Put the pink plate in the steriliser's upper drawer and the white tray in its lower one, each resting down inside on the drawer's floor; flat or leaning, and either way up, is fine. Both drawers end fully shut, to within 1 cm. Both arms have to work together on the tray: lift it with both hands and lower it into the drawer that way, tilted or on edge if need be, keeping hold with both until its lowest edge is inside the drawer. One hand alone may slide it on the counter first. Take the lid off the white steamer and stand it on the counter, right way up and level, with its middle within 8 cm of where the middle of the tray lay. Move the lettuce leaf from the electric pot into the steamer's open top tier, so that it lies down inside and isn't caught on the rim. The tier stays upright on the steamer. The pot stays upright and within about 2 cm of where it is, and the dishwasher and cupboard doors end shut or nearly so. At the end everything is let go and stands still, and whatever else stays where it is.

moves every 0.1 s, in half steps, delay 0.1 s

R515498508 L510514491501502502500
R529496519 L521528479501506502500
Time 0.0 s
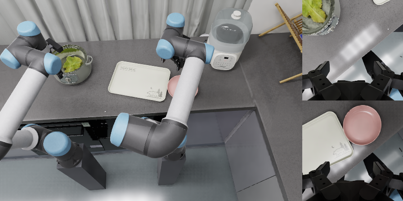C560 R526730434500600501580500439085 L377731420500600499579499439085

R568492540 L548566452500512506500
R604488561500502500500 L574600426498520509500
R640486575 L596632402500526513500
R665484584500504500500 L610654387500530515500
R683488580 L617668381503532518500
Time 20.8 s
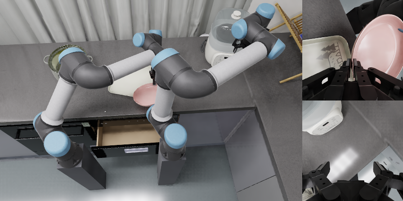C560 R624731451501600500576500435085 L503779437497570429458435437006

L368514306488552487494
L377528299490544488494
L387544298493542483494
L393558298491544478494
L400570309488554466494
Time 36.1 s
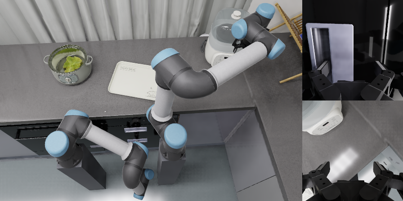C560 R624731451501600500576500435085 L470926404493465593503406465085

L506494498
L506494498
L506496498
L508496498
L508496498
L508496498
L508494498
L508490498
L508488498
L508486500
L508488500
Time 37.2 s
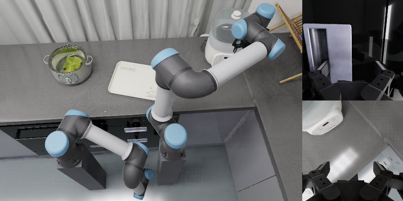C560 R624731451501600500576500435085 L470925404493465593504406465085

L508490500
L508492493
L508492485
L510492465
L511492447
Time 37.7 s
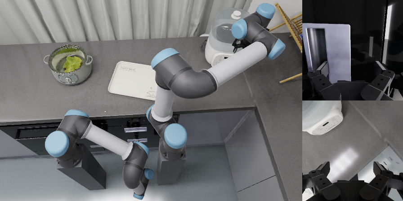C560 R624731451501600500576500435085 L470924404494466594503406466085

L512492423
L515492404
L515492383
L517492370
L517492361
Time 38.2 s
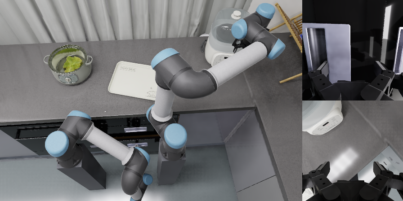C560 R624731451501600500576500435085 L471924394494465594503406466085

L517492357
L517492361
L516492368
L515492385
L514492400
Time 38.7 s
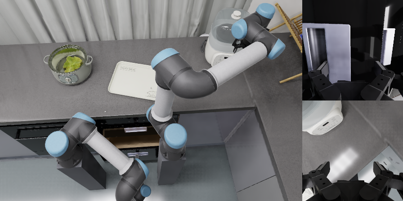C560 R624731451501600500576500435085 L472924375493465594503406465085

L513492419
L512492436
L511492453
L510492465
L509498474
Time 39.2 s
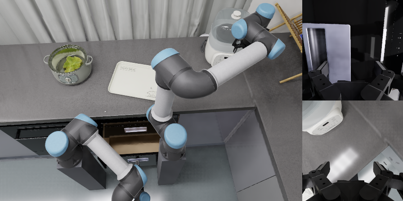C560 R624731451501600500576500435085 L473924365493465594503406465085

L507502483
L509506483
L500500500
hold
hold
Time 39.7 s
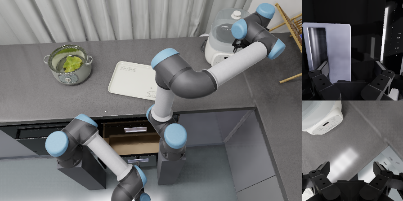C560 R624731451501600500576500435085 L473925363493465594503406465085

hold
hold
hold
hold
hold
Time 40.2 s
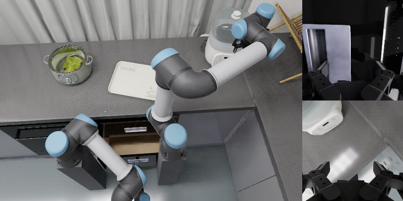C560 R624731451501600500576500435085 L473924364493465594503406466085

L502504499
L502508499499500498500
L503512495
L502514491
L499516477
L497518463
L498516452496500501500
L498512446492502500500
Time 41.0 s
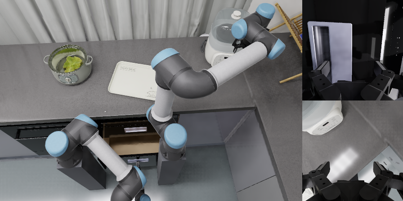C560 R624731451501600500576500435085 L474926361493466594502406466085

L499492448479502498500
L502470451466502498500
L504444457451504496493
L505426463439504493493
L505404467433506493490
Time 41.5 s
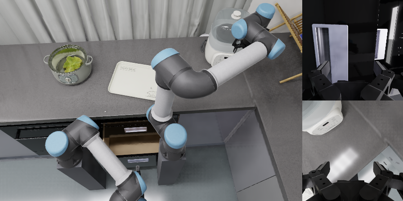C560 R624731451501600500576500435085 L475923352494482598500402482085

L506390471426506491490
L510366476424508492490
L511346480422510490492
L512316492424512492489
L513294500428512490490
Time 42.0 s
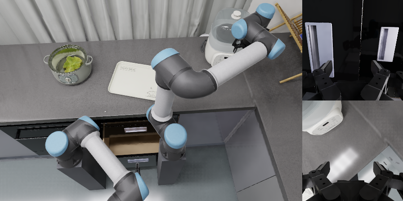C560 R624731451501600500576500435085 L476907349496516599496401516073

L513276517439514491490
L513264529450514492491
L513260544460514493491
L512258555471514494492
L510258566479514494492
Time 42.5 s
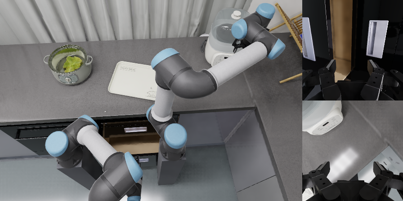C560 R624731451501600500576500435085 L479874350504546589494411546061

L508260575484514494493
L505262586489512497492
L503266593491512497493
L500270604493512498492
L497276614492514500492
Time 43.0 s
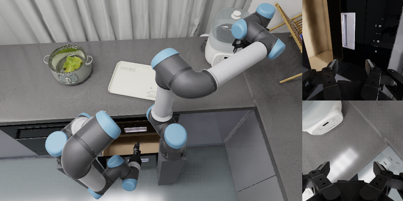C560 R624731451501600500576500435085 L481837361512553584495416554052

L490286626490514503491
L483296639487514504492
L474320650480512508490
L468340658474512510491
L460372665466512512490
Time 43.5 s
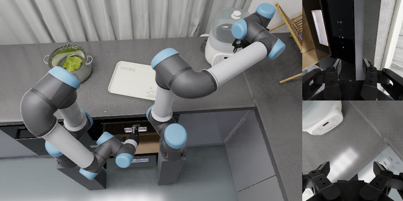C560 R624731451501600500576500435085 L479803382517560578501421561042

L454398666462510513491
L447426671455510518489
L444446674451510519491
L445462665451510519490
L449474655453508518492
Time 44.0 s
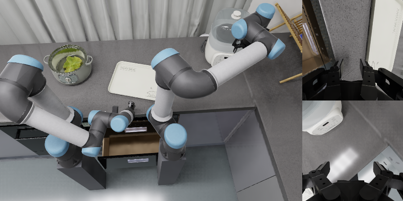C560 R624731451501600500576500435085 L472791407513578562511437577028

L460484625460508514495
L469490597470506511495
L480496565479504506500
L489498539487502504500
L496500520492500502500
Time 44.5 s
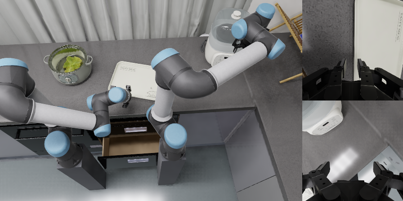C560 R624731451501600500576500435085 L466789423510588547517452586023

L499502511
L502502506
L501504504
L501504502
L501504502
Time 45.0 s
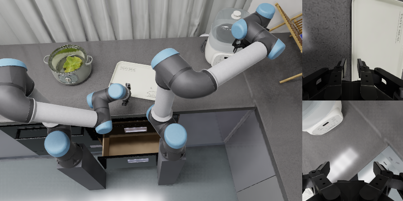C560 R624731451501600500576500435085 L466788424510588546517453587023

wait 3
L504512505
L505522511
L510540520
L516556531
R488498495494496493500 L514560531
R475498493490492486500 L512558532
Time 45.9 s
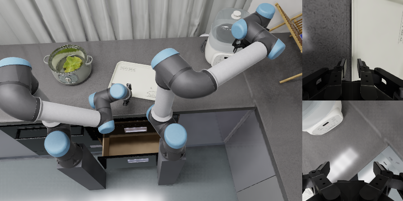C560 R624731451501600500576500435085 L467794427509589545518454587023

R443496486477478465500 L509546524
R414494478465466448500 L506534519
R389492471454454432495 L503522511502500499480
R373490465447448420495 L502512506502500499480
R361490461445442414492 L501506504502500499480
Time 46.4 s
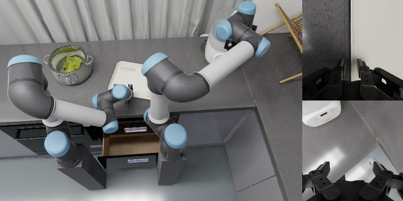C560 R615731448520597488581477446085 L468799430509589546517454587023

R354490459444438410490
R346494453444434410491 L498502499500500500492
R338498447444432410494 L496500495
R328508435446428418492 L482500474
R319520425449424421494 L469500453500504500500
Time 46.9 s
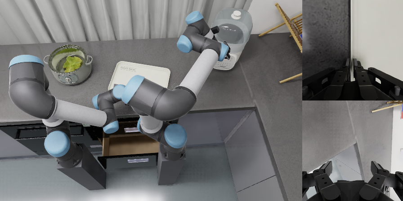C560 R590731441569568477568428491075 L469800430509588546517453587006

R310540409456420438492 L452500425500506500494
R306560396460418451492 L439500401500510500494
R307584381469418474490 L429500388500510500494
R311604367476420490491 L424500379500512500494
R319622358485422511490 L421500376500512500494
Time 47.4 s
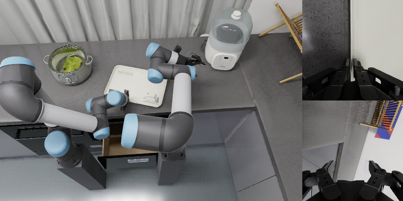C560 R564738429589545496544415528067 L462799419511588545520453586006

R326636352490424524492 L420500374500512500494
R331646350496426535490 L418500374500512500494
R335650349500426542492 L419502376502512499494
R336648353506428540490 L427502388502510499494
R338644359510430539492 L435504403502508499494
